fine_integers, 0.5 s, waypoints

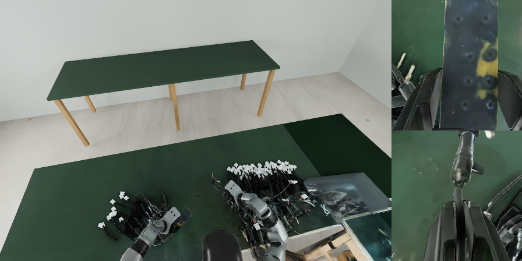R 362 -69 172, 50 53 -69, 72 -69 0, 7. L 256 185 103, 36 -45 -82, -76 -65 3, 50. Camera -61 77 1102, 68 0 -73, -2 -100 -2
36233,-6882,17246,-24173,-10325,-10445,685,25582,18502,10290,25145,-11372,7736,4951

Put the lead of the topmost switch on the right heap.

37941,-24600,17729,-26893,-5442,-11256,0,29931,7704,7771,26423,-9994,7901,732
